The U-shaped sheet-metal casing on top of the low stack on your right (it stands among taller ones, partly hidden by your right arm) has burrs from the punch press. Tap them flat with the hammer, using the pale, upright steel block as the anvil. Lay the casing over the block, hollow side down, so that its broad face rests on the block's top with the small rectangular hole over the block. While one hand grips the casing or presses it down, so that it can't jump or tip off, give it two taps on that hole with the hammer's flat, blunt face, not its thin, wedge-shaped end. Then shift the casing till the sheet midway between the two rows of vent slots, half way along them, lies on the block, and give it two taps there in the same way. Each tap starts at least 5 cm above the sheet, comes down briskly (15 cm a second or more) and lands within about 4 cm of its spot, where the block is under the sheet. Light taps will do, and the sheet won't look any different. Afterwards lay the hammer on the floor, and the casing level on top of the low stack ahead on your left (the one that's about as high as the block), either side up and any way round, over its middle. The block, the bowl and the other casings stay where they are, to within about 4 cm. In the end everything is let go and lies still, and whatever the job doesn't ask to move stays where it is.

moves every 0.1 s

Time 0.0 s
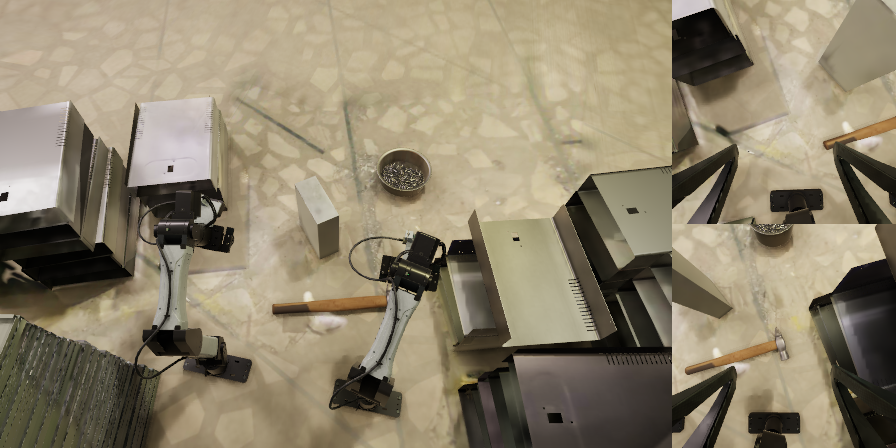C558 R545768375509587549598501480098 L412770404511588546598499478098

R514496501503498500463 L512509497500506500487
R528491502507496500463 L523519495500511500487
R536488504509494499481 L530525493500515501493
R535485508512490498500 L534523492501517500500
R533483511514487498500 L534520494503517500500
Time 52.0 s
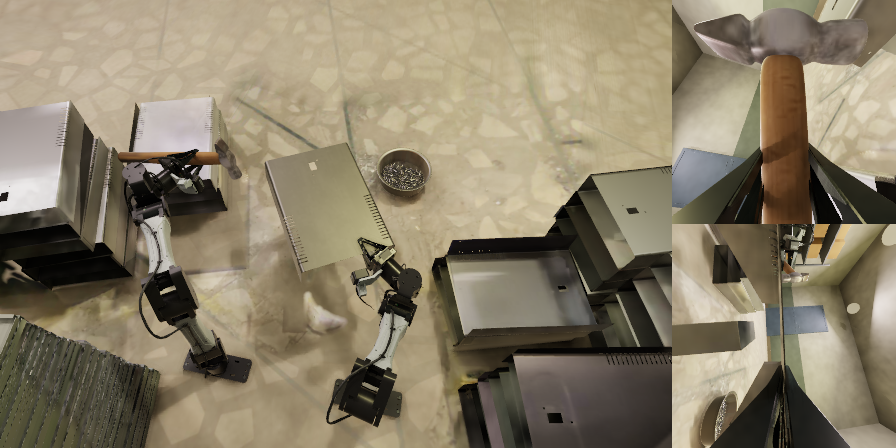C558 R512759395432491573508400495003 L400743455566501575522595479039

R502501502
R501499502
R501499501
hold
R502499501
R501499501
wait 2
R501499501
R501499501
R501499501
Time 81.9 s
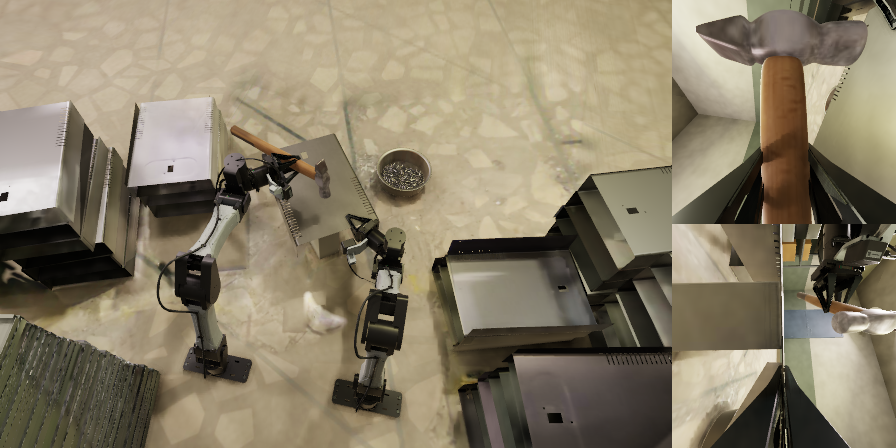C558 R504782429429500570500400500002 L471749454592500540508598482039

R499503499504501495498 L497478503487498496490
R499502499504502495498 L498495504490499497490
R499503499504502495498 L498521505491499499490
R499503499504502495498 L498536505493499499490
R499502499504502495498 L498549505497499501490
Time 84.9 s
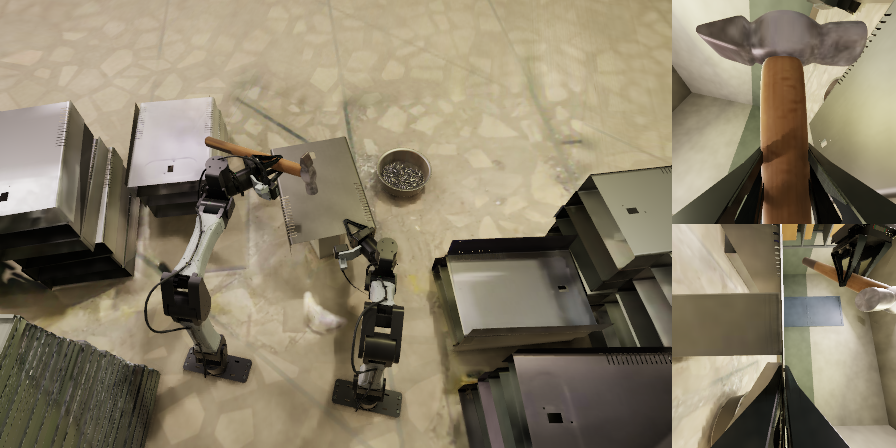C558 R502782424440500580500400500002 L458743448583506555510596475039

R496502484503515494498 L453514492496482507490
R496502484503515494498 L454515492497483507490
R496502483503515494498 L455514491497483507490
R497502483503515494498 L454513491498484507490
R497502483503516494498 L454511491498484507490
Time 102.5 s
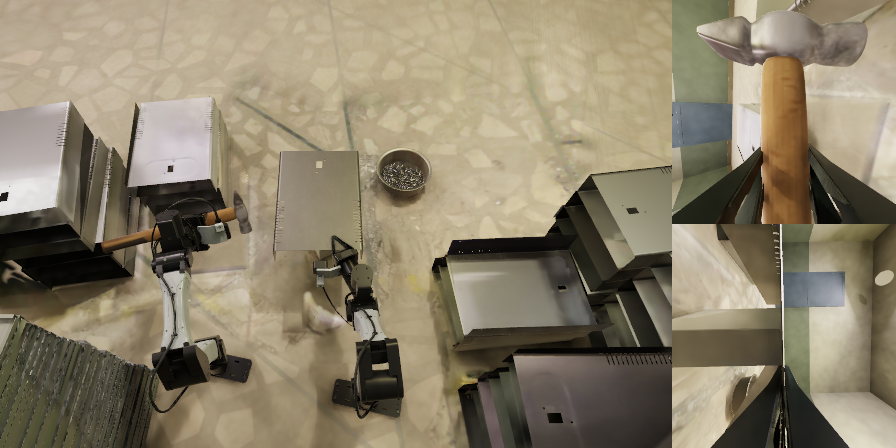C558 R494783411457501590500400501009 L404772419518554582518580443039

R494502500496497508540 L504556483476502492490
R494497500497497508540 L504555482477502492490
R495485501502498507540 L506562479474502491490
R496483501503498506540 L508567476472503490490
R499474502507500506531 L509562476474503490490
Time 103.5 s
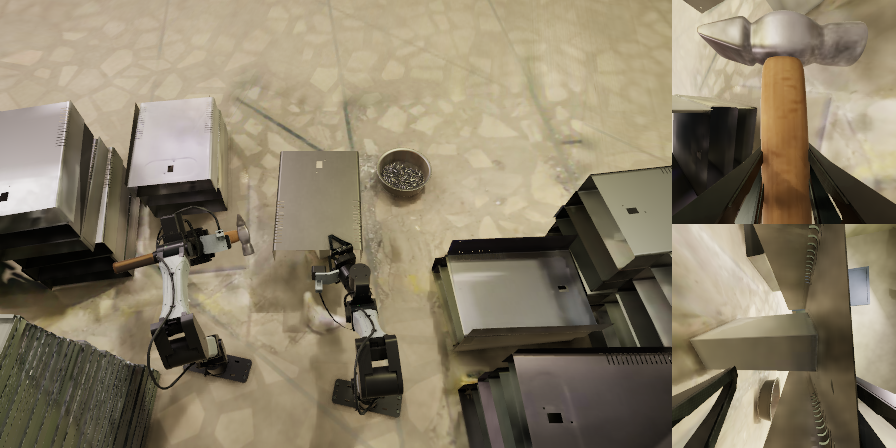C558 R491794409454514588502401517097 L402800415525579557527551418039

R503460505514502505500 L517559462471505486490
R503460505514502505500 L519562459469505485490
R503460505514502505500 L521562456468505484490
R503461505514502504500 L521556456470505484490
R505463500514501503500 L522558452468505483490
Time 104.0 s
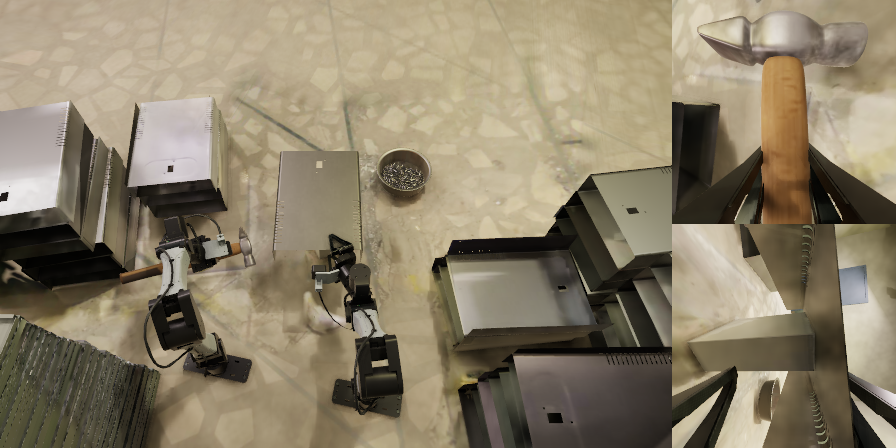C558 R491793410454513588504401516097 L401817413530587540529531410039

R507464495513500503500 L524557450467505482490
R508465494513500502500 L525552450468505482490
R514469481512497502500 L527550447469505482490
R519476471510495502500 L527546444470505482490
R521480464509494502500 L528544443471504482490
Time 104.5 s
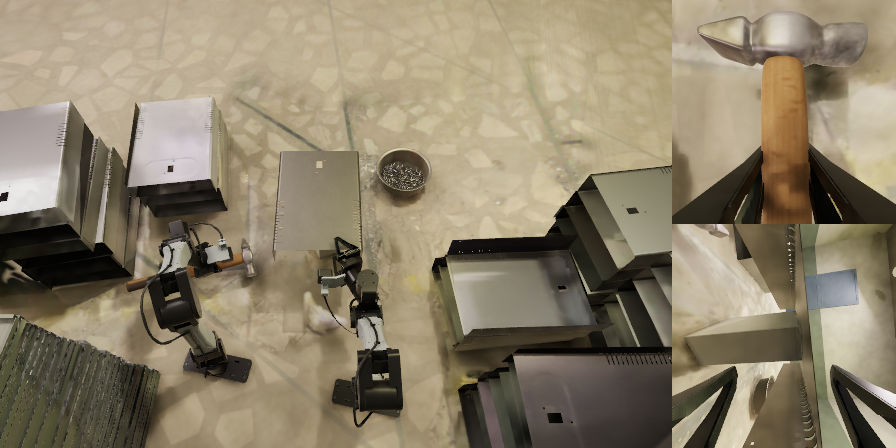C558 R497789404452507588506401511097 L400832412534591525530515406039

R522477464508493501500 L528543442472504483490
R512480475507493500500 L530532442475504483490
R515480476506494499500 L530530441476504483490
R515484477505494499500 L529529441476504484490
R511487481504495499500 L529528440475504485540
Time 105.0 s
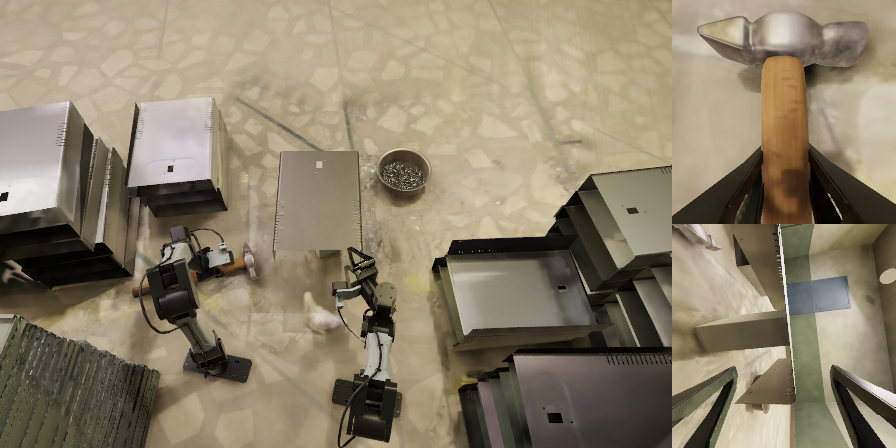C558 R506784394449504586507401508097 L401839412540589524531511406041

R516481490505498498500 L527526439474504488540
R519476497505500497500 L524523437474505490540
R519475499506501497500 L523526431470505491512
R511472500508501496500 L523527427468505492507
R501477499508499496500 L522528426467505492500
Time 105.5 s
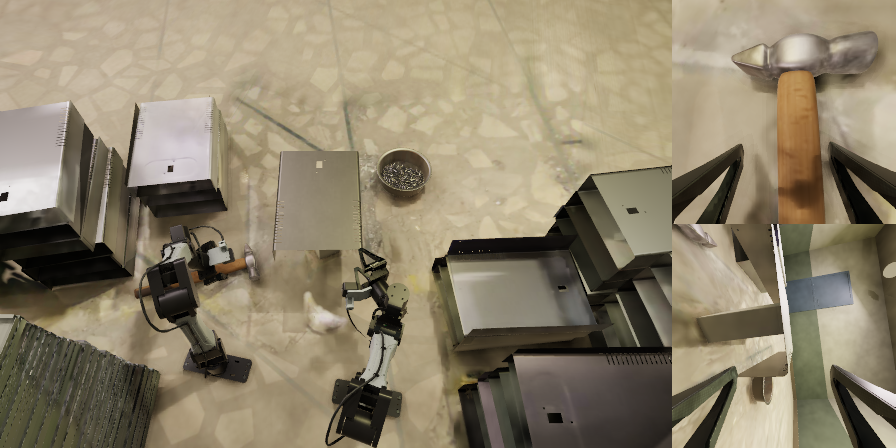C558 R512783392450506586509401512097 L402838415543586529531517406087

R499480499508499496500 L522528426467505493500
R500479500509499496500 L522528426467505493500
R501478500510500495500 L522528426467504493500
R501478501510500495500 L522528426467504493500
R501478501510500495500 L522528426467505493500
R501478501510500496500 L522528425467505493500
R501478501510500496500 L522528425467505493500
R501478501510500496500 L522528425467504493500
R502478501510500496500 L522528425467504493500
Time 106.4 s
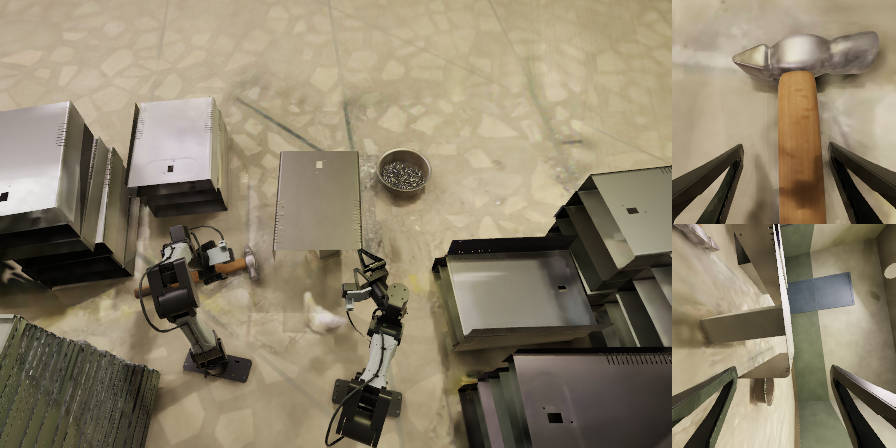C558 R511783392449506586509401512097 L402838415543586530531517406087

R502478501510500496500 L522528425467505493500
R500500500500500500500 L500500500500500500500
R500500500
L502503492496500499500
R500497500 L507513475489501498500
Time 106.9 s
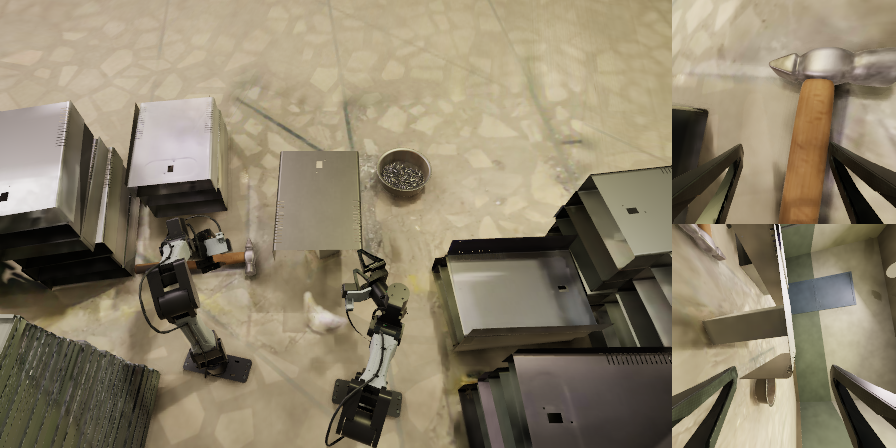C558 R511784392448507585509401514097 L399831427539580546530536412088

R500495500 L512525457480501496500
R501494501503500499500 L514535446474501495500
R501494501504500499500 L515539442471501494500
R501493501504500499500 L515540441471501494500
R501492500504500499500 L515540441471501494500
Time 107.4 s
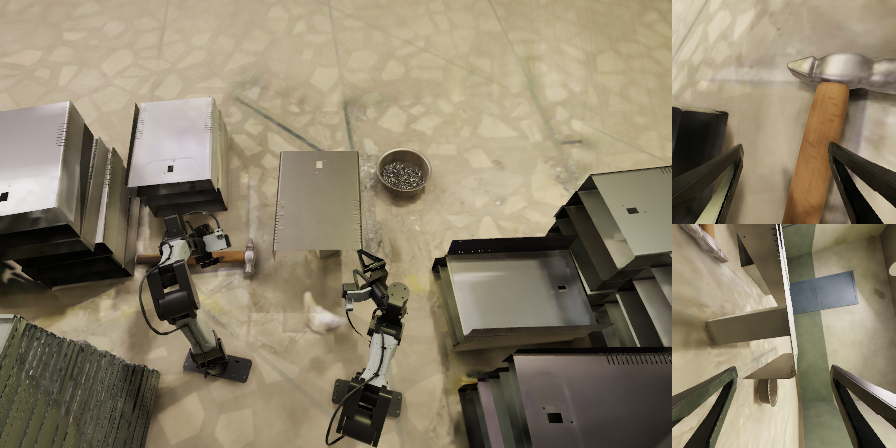C558 R511785392448508585510402515097 L398828430539577550530541414088

R501491500505500498500 L515540441471501495500
R501491500505500498500 L515540440470501495500
R501491500505501498500 L515541440470501495500
R501491500505501498500 L515541440470501495500
R501491500505501498500 L515541440470501495500
R501491500505501498500 L515541440470501495500
R501491500505501498500 L515541440470501495500
R501492500504501498500 L515540441471501495500
R511484502505503498500 L516519443476501497500
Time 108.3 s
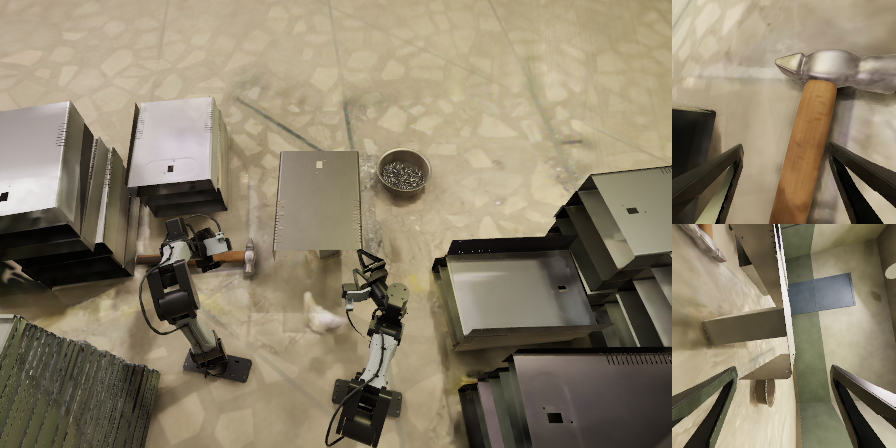C558 R511783392448507585509401513097 L399832426539580546531536412088

R520477503505504497500 L516494450482500498500
R529468504506506496500 L522471452490500501500
R533462503506506495500 L527458450495500503500
R535458498505507495500 L539464442495500504500
R539456494504507494500 L545475437493499505500
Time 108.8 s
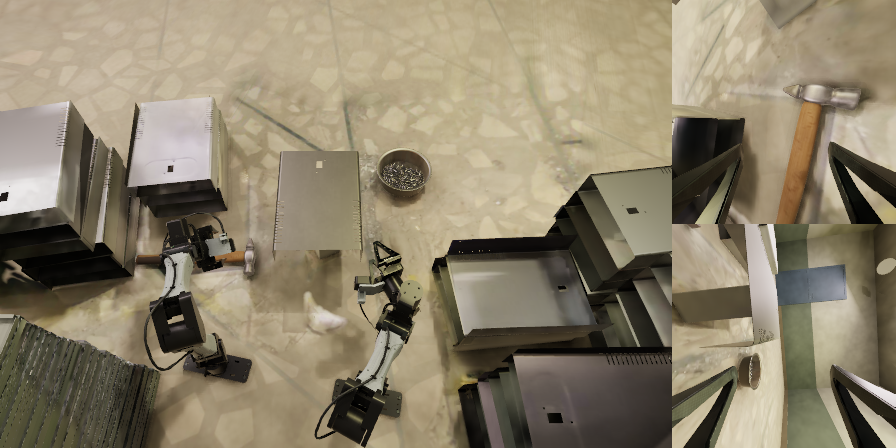C558 R524771393458502591505400504097 L406811419534574558526552418088

R531448492503506495500 L547489434491498506500
R522442493502503496500 L545495434491496507500
R509461495 L535502439490494508500
R502484496 L526508444490492508500
R500505498495499502500 L516513451489490509500
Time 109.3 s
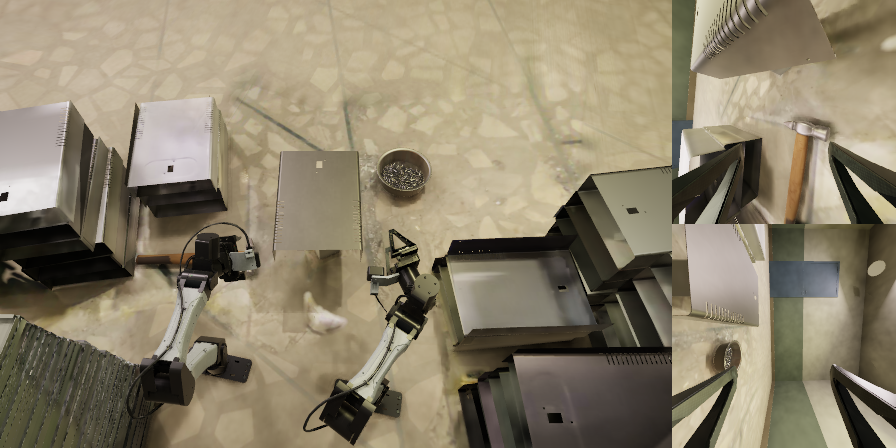C558 R531753391462499593500400498097 L428795405533566568518566427088

R501508499495500502500 L513517454489489511500
R502504500497500501500 L512516457491489513500
R502502500 L508515461493489515500
L506512467498488517500
L504508473502486518500
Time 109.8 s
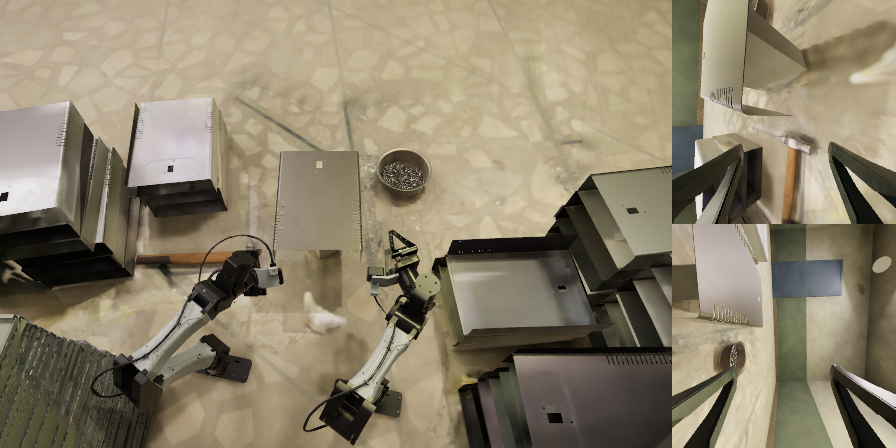C558 R531754391462500593501400501097 L445792392532563570513570430088

L506504479508486519500
L505502486512486519500
L506504493516486521500
L508502498520487521500
R501498500 L512499503524488519500
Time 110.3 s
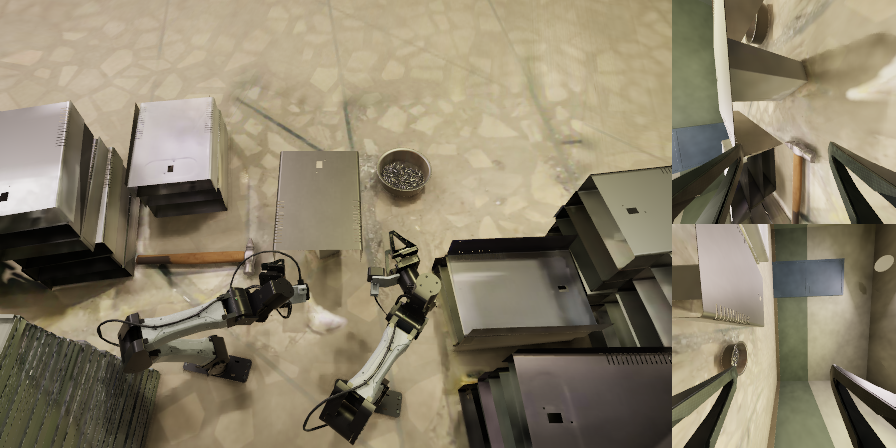C558 R531755391462501593501400502097 L461792386522555581505582443088

R500497500 L514494506527490518500
R500498500 L517493508529491517500
L519495508529493518500
L521498508529494520500
L522500507529495522500
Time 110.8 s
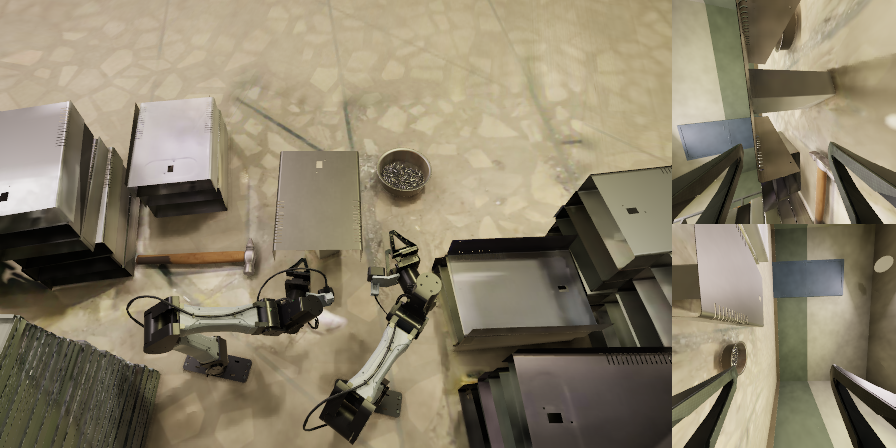C558 R531754391462501593501400502097 L476791388516528595499596472088

L519501517525495521500
L516500527521495518500
L510498528516495515500
L500499534509495512500
L495503537503496511500
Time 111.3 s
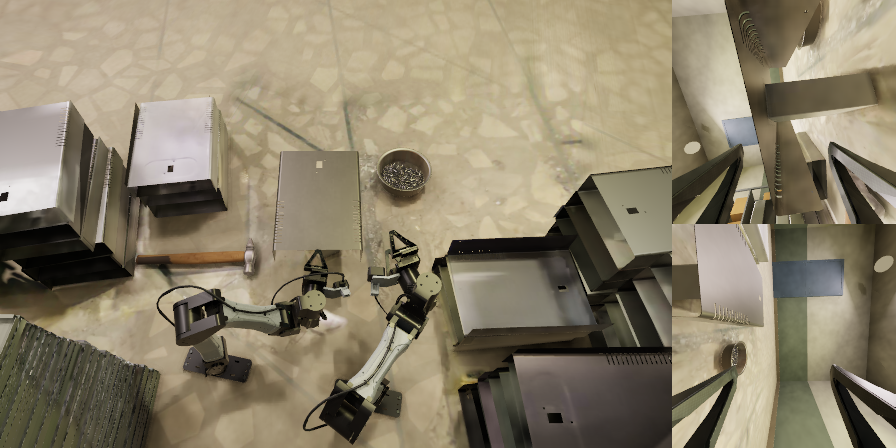C558 R531754391462501593501400502097 L483790399511507599492599494088

L494509535499498511500
L499514532497499512500
L503518528495501512500
L503519519495501512460
L501520510495501512460
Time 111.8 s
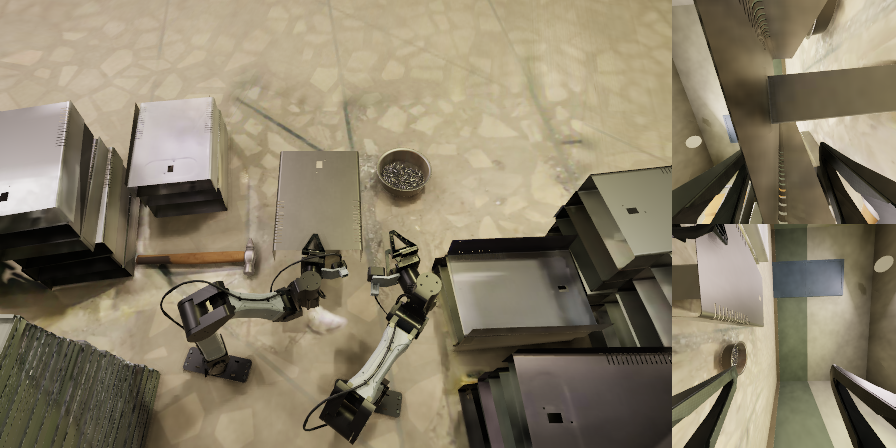C558 R531754391462501593501400502097 L482788411508505600493600496059

L501520502495501513460
L501521500495500513460
L499521500495499513461
L498530500493499517480
L497538499491499521500
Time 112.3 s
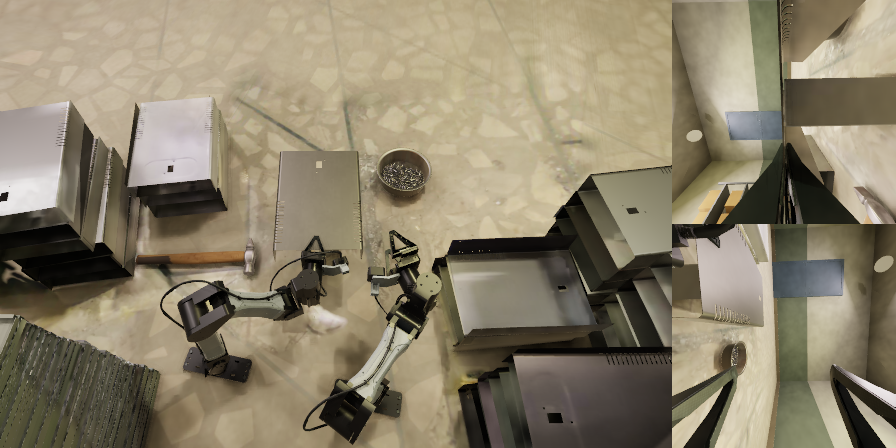C558 R531754391462501593501400502097 L483783411510501600500600499002

L497538499491499521500
L497538499491499521500
L498529500492499517498
L499522500494499514498
L499517501495499512498
L500513501495499511498
L500510501496499509498
L501507501497499508498
L501507501497499508498
L501504501497499507498
L502501502498499505498
L502498502498499504498
L502496502499499504498
L502496502499499504498
L502496502499499503498
L502496502499499503498
L502496502499499504498
L502496502499499504498
L502496502499499503498
L502496502499499503498
L502496502499499503498
L502496502499499504498
L502496502499499503498
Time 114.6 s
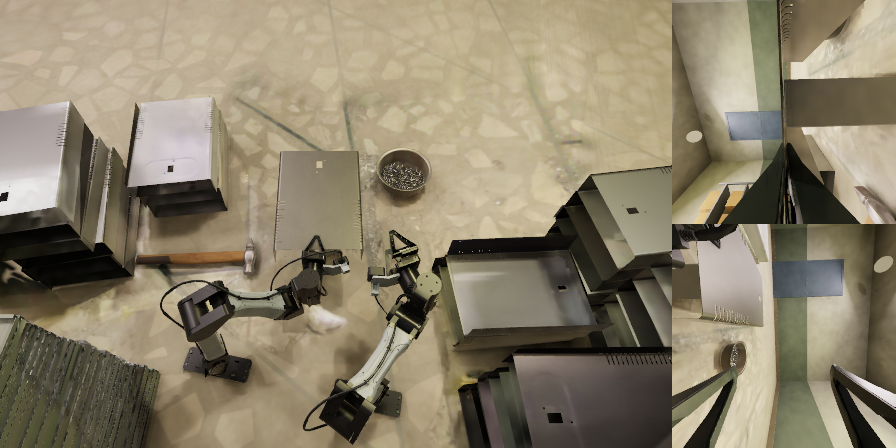C558 R531754391462501593501400502097 L483783412509501600499600499002

L501497501499499503498
L501497501
L500497501
L501497501
L500498501
L500497501
L500498501
L500498501
L500497501
L500498501
L501480501501500502498
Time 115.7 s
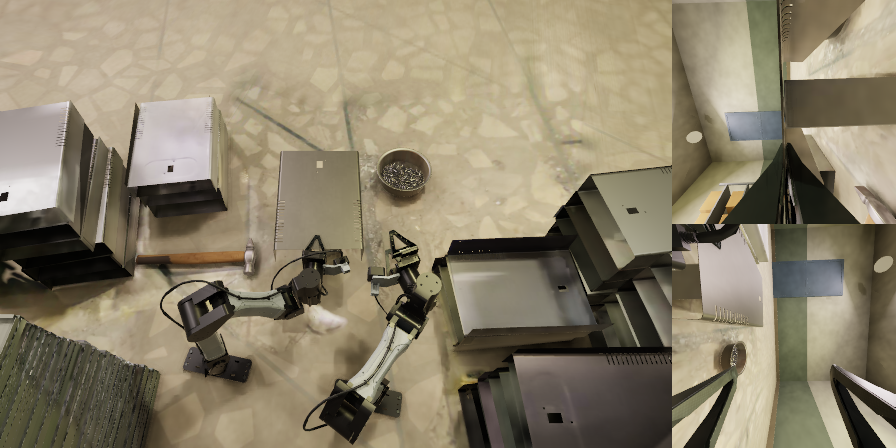C558 R531754391462501593501400502097 L484783412509501600499600499002

L502462501502500502498
L502446501504501501498
L500430499506501499498
L497434498507501495498
L494438498508499490498
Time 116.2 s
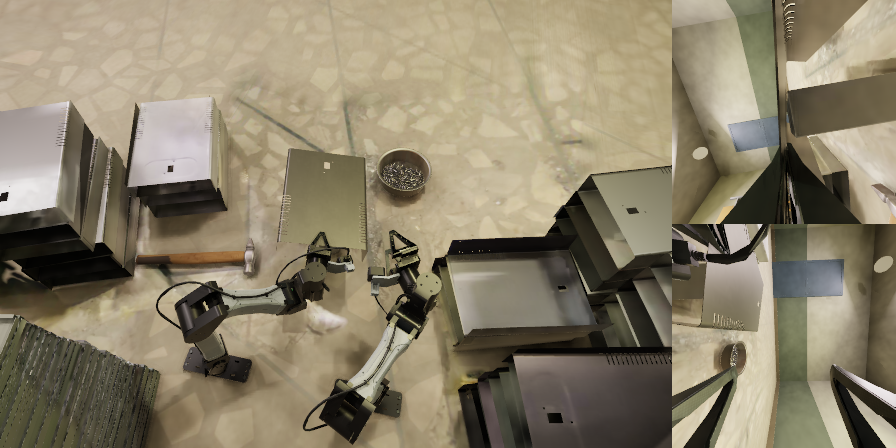C558 R531754391462501593501400502097 L488780412514507599485599496003

L490443498508498486498
L488443498509496484498
L487443498509496484498
L487443498509496484498
L487443498509496483498
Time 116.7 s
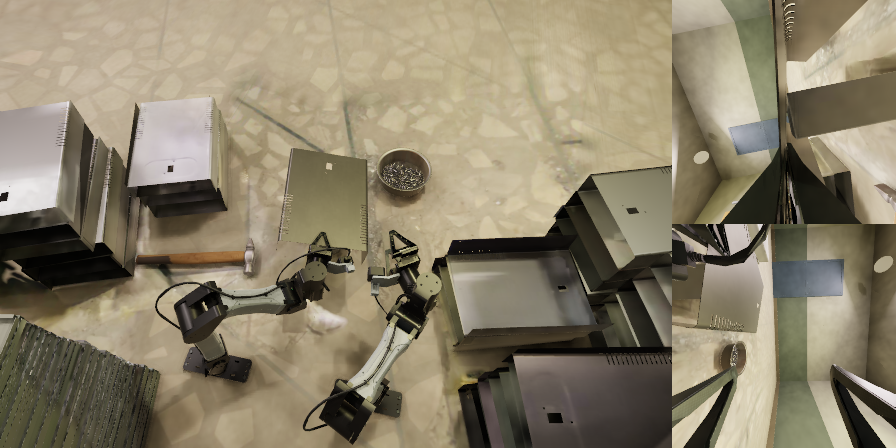C558 R531754391462501593501400502097 L488780412515507599483598495003

L487443498509496483498
L487443498509496483498
L487443498509495483498
L487443498509495483498
L487443498509495483498
L487444498509495483498
L487443498509495483498
L487443498509495483497
L487444498509495483498
L487444498510495483498
L487444498510495483497
L487444498509495483498
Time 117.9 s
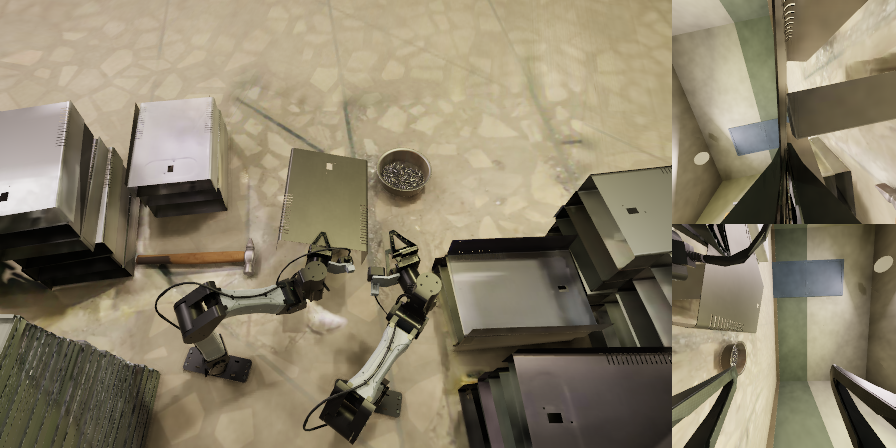C558 R531754391462501593501400502097 L488780412515508599482598495003

L487444498509495482498
L487444498509495482498
L487444498509495482498
L487444498509495483498
L487444498509495482498
L487444498509495482497
L487444498509495483497
L487444498509495483498
L487444498509495482497
L487444498509495482497
L487444498509495483497
L487444498509495483497
L487444498509495483497
L487444498509495483497
L487444498509495482498
L487446498509495482497
L487452498509496483497
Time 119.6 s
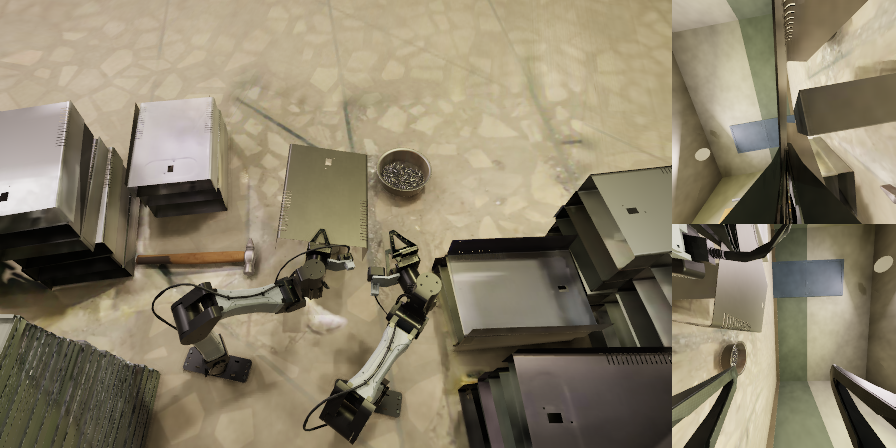C558 R531754391462501593501400502097 L487774412514505599486599497003

L489462499507496486497
L492470499506497488497
L494473499506498489497
L495473499506499489497
L495473499506499489497
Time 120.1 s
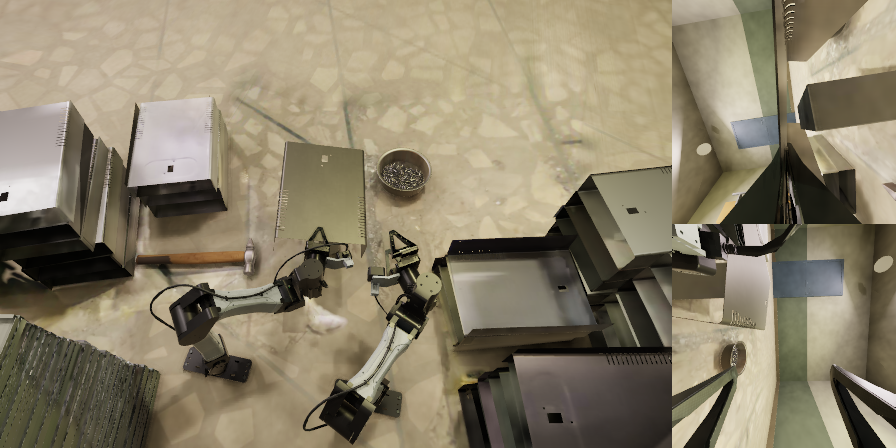C558 R531754391462501593501400502097 L486772412512504599487599498003

L495473499506499488497
L495473499506499488497
L495473499506499488497
L495473499506499488497
L495473499506499488497
L495473499505499488497
L495473499505499488497
L495474499505499488497
L495474499505499488497
L495474499505499488497
L495474499505499488497
L495474499505499488497
L496475499505499489497
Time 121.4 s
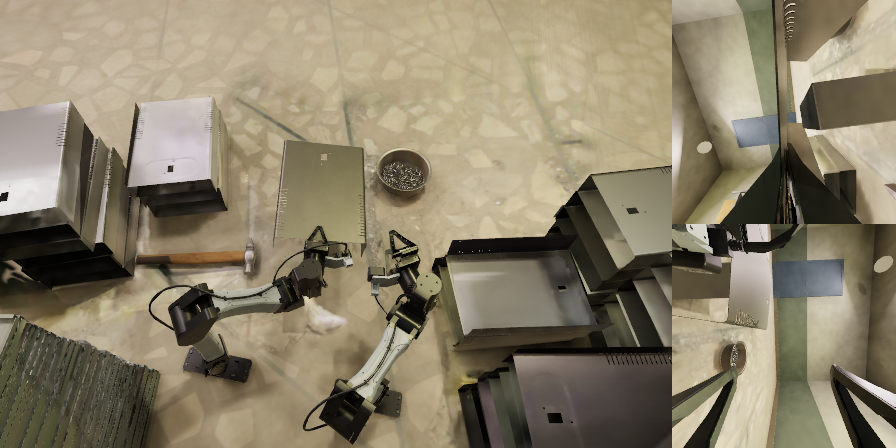C558 R531754391462501593501400502097 L485770412512502599489599500003

L497479499504499490497
L499487500503500493497
L501495500502501496497
L503501500
L505503500
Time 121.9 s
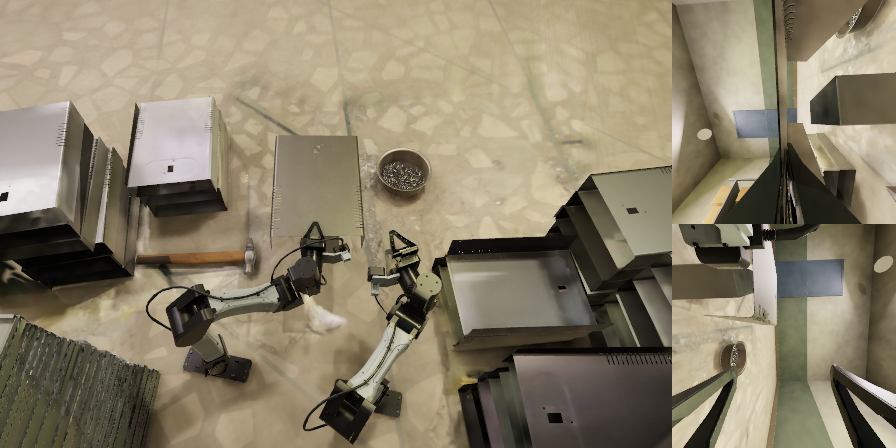C558 R531754391462501593501400502097 L483764412507497600497600503003

L506504500500503500497
L507504500500504501497
L507505500500504501497
L507505500500504501497
L507504500500504501497
L507504500500504501497
L507505500500504501497
L500485503500503499497
L493465507500502497497
L484455521501499496497
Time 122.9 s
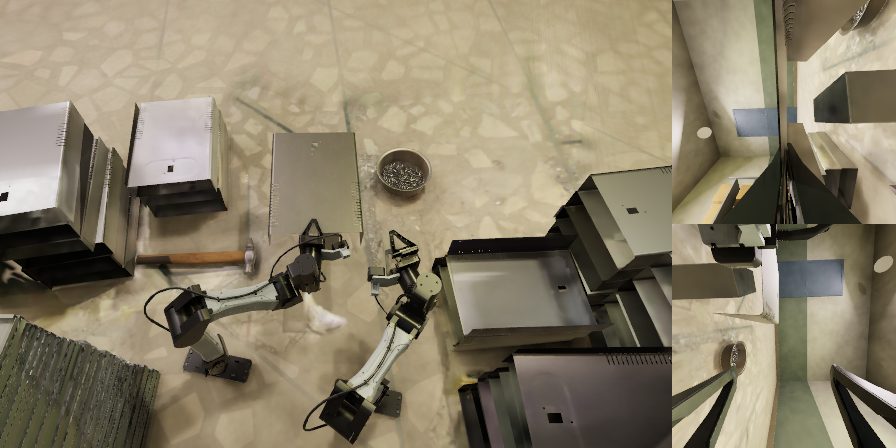C558 R531754391462501593501400502097 L481759413506497600499600503003

L477454533502497495497
L477472540501496498497
L483495542499497503497
L492512540496500507497
L500519539495503508497
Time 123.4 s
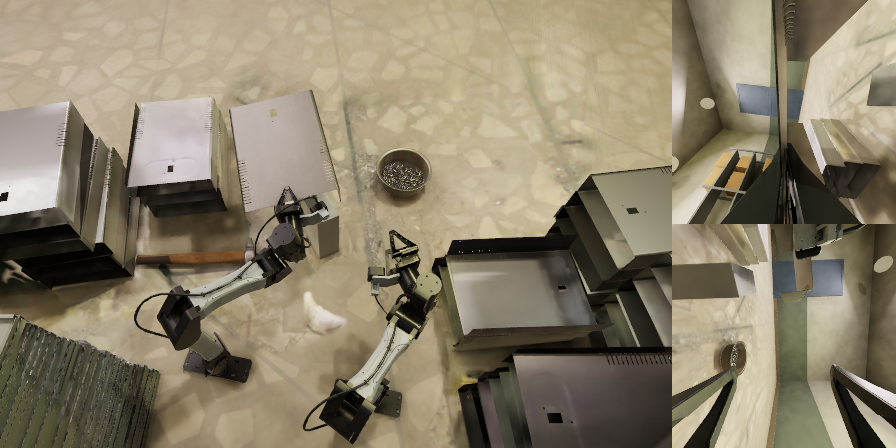C558 R531754391462501593501400502097 L463742427486491599509599511003

L505520541496505508497
L508519543496506507497
L506518543497507507497
L502515543497506506497
L499513542498506505497
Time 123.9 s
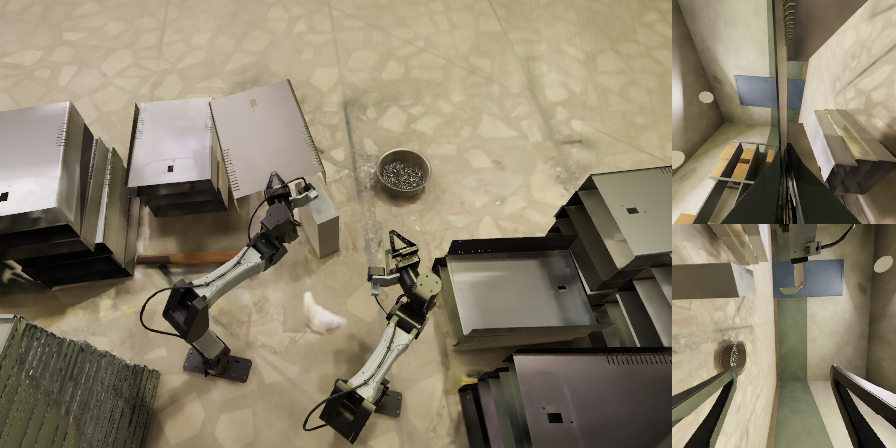C558 R531754391462501593501400502097 L453742441478491597505599510003

L495511541498504504497
L492509540499504503497
L491509539499504502497
L489508538500504502497
L488508538500504502497
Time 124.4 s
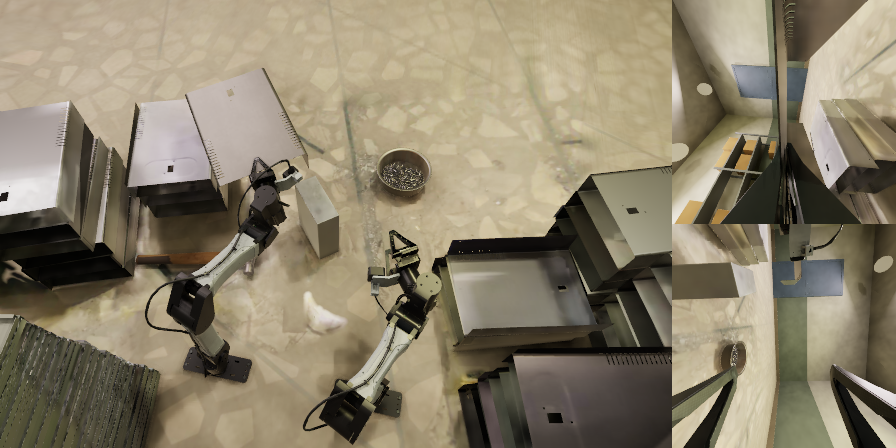C558 R531754391462501593501400502097 L440741452469491595503599511003

L488508537500504502497
L486507536500504502497
L484507535501504501497
L483506534501504501497
L481505533501504501497
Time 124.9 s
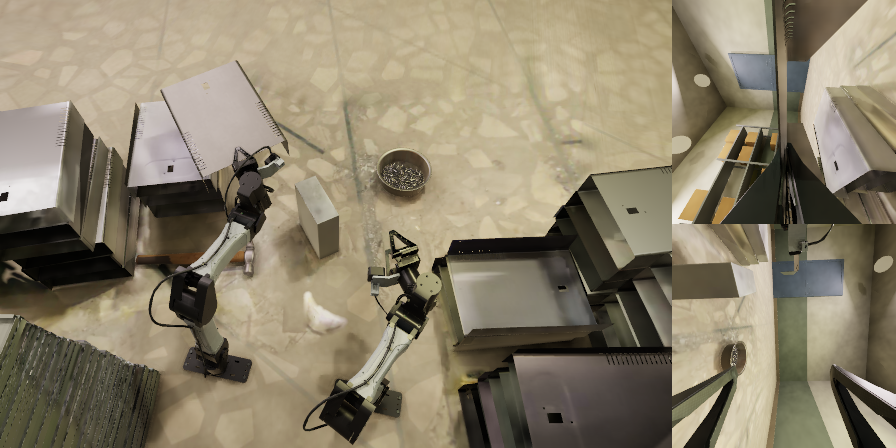C558 R531754391462501593501400502097 L425741462461491592502599511003

L480504533502504501497
L479503532502504501497
L478502530503503500497
L477501529503503500497
L477501527504503500497
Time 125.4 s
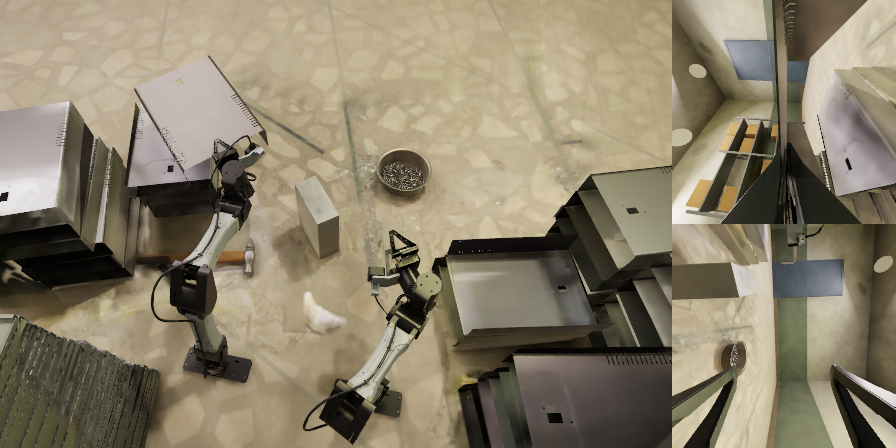C558 R531754391462501593501400502097 L409741469453491588500599511003

L475500526504504501497
L473499525504504501497
L473498524504504501497
L472497523505503501497
L471497521505503501497
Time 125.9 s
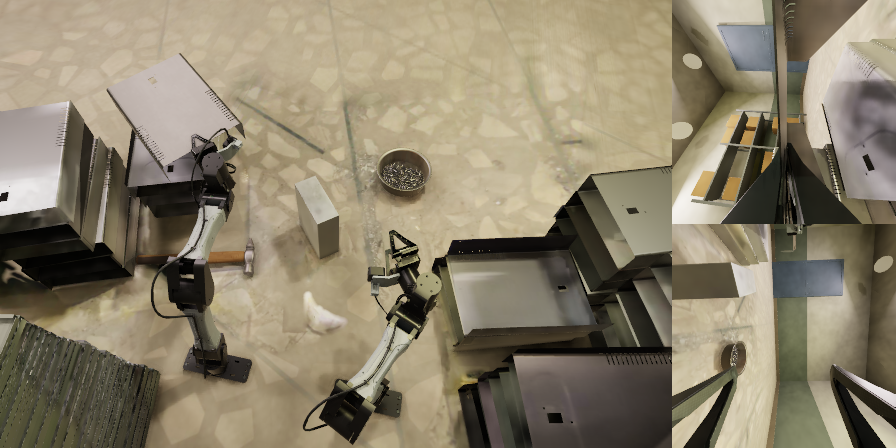C558 R531754391462501593501400502097 L392741473446491584498599510003

L472497521506503501497
L472503519506503501497
L472509518506503501497
L476511517507504501497
L489522517506506501497
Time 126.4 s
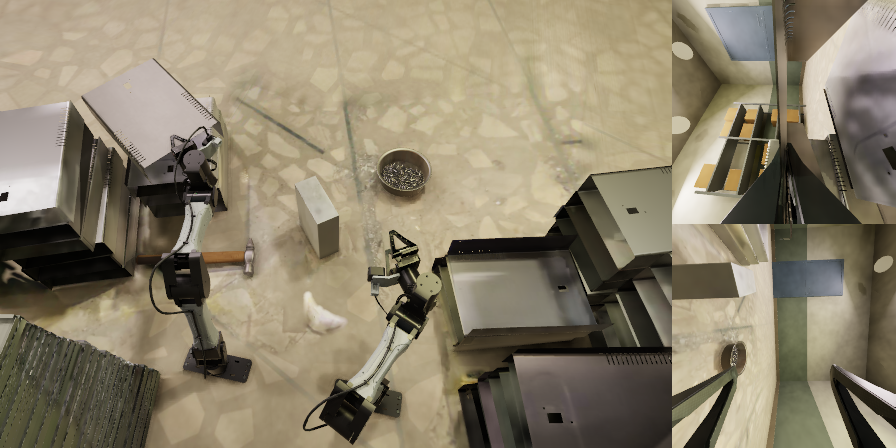C558 R531754391462501593501400502097 L375746476440492580497600508003

L501531517506508500497
L511533515506509500497
L515540518501510499497
L517545520496511499497
L516536518497510499497
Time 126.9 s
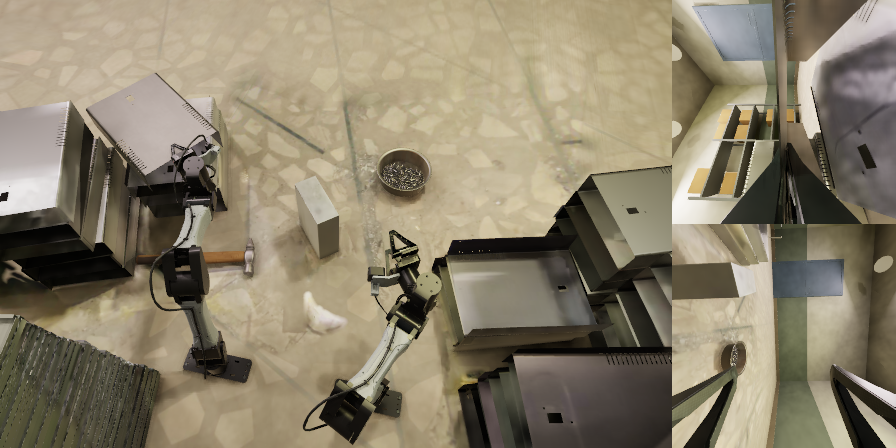C558 R531754391462501593501400502097 L373758478441497580498600502003

L515540517494509498497
L514547516491508498497
L512542514492507498497
L512555513486507498497
L512568514481507498497
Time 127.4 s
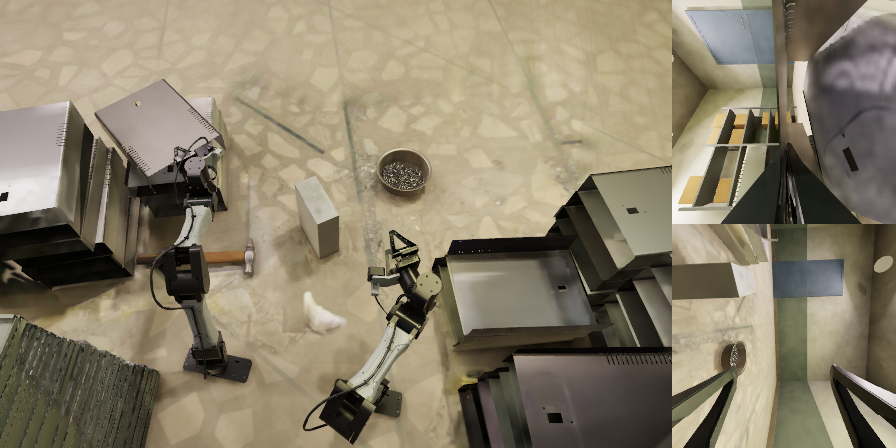C558 R531754391462501593501400502097 L373761479442501582501600500003

L512571514479506499497
L512570514479507499497
L512570513479507500497
L512569513479507500497
L512569513479507500498
L512569513479507500498
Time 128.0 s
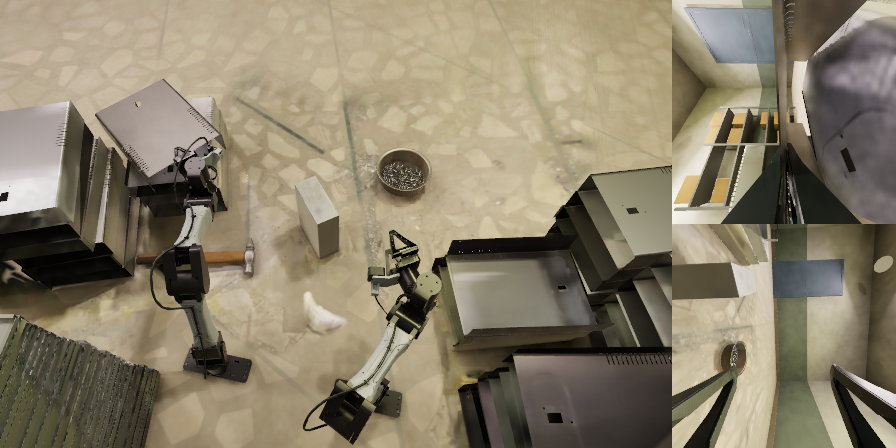C558 R531754391462501593501400502097 L373762479442501582503600500003

L512569513479507500498
L512569513479507501498
L512569513479507501497
L512569513479507501498
L512569513479507501498
L512569513479507501498
L511566512479506501498
L510558508481505500498
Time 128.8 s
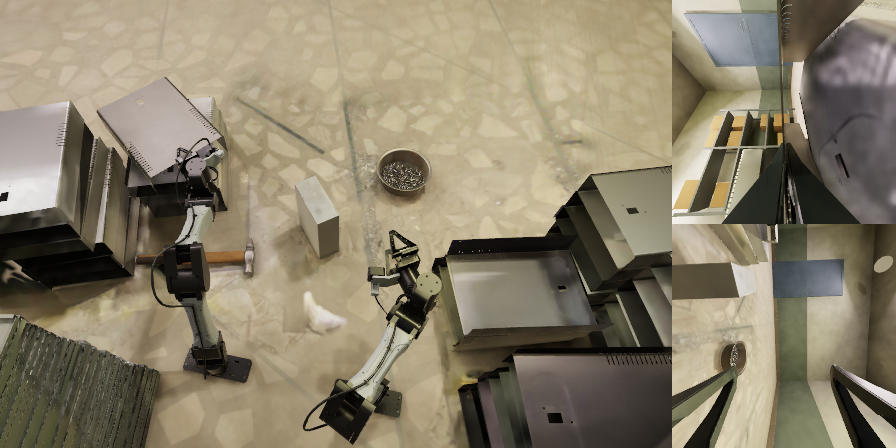C558 R531754391462501593501400502097 L374764481444502583501600499002

L509556506481504499498
L508556505481504499498
L508556505481504499498
L508556505481504499498
L508555505481504499498
L508555505481504499498
L508554505481504499498
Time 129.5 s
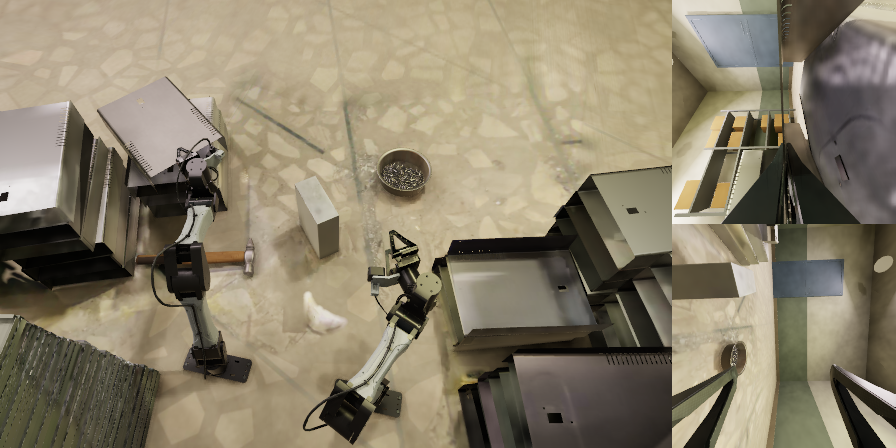C558 R531754391462501593501400502097 L374765481444501583501600499002

L508554504481504499498
L508554504481504499498
L508554504481503499498
L508554504481503498498
L508534503487503499498
L507515502494503499498
L507509502496503500498
L508503502498503500498
L508504502497503500498
L508504502497503500498
L507504502497503500498
L507504502497503500498
L507504502497503500498
L507504502497503500498
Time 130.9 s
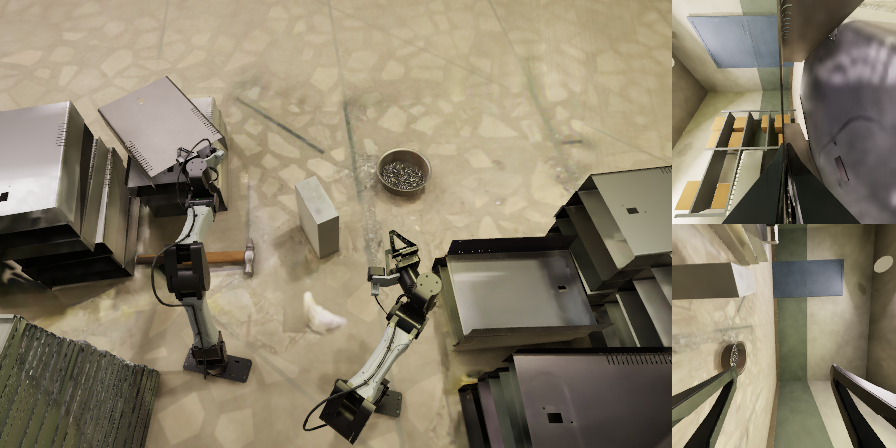C558 R531754391462501593501400502097 L374765481445501583500600499002

L507504502497503500498
L507504502497503500498
L506504502497502500498
L505504501498502500498
L504504501
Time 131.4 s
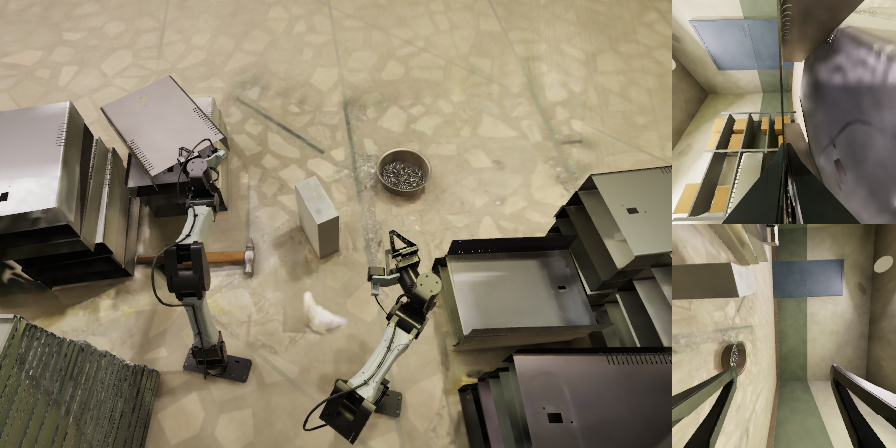C558 R531754391462501593501400502097 L375765482446501584500600499002

L503504500
L502504500
L502504500
L502504500
L502504500
L501504500
L501504500
L502504500
L502504500
L502504500
L501511499495500499498
L501517499493500499498
L501522499492500499498
L500525499490500499498
L500528499489500499498
L500531499488500499498
L500534499488500499498
L500537499486500499498
L500540499486500499498
L500540499486500499540
L500539499486500499540
L498538498487498498540
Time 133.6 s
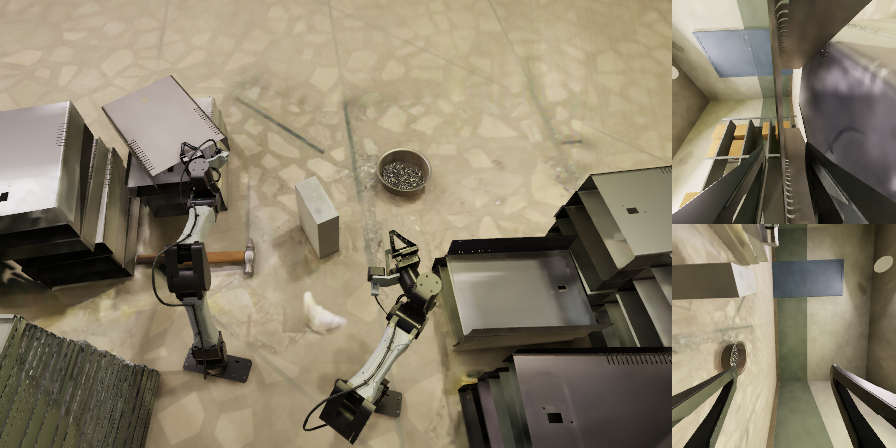C558 R531754391462501593501400502097 L379765483451502587498600497044

L491537495487496497540
L487537494488494497540
L486536494488493497525
L485535493488493497508
L485535493489493497500
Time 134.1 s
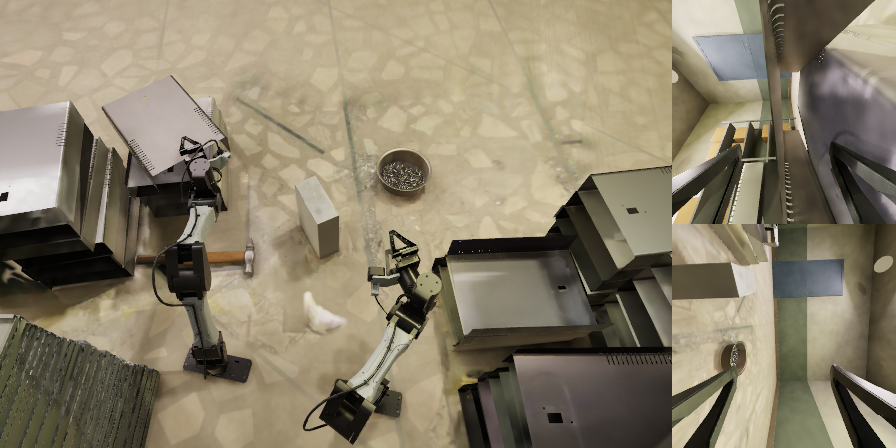C558 R531754391462501593501400502097 L380766483452503588498600496091

L485535493489493497500
L485535493489493497500
L485534493489493497500
L485534493489493497500
L485534493489493497500
L485534493489493497500
L485534493489493497500
L487532494490493497500
L489530495491494497500
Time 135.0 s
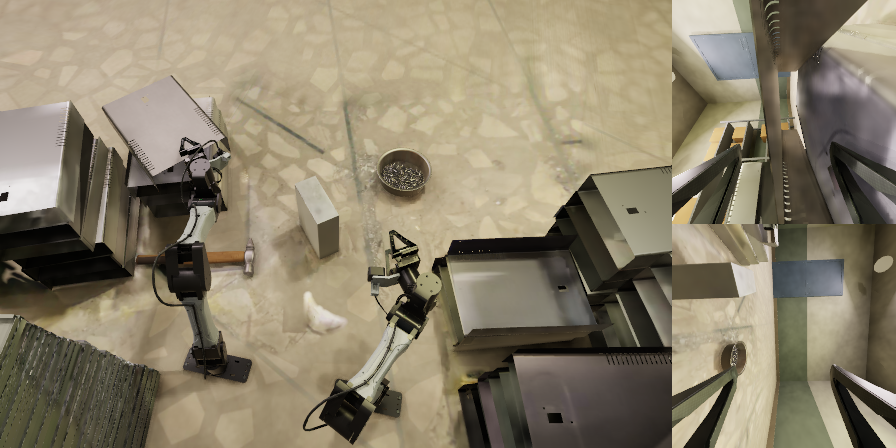C558 R531754391462501593501400502097 L380767483451504587499600495091

L490530495490495498500
L491530496490496498500
L491530496490496499500
L491530496490496499500
L492529496490496499500
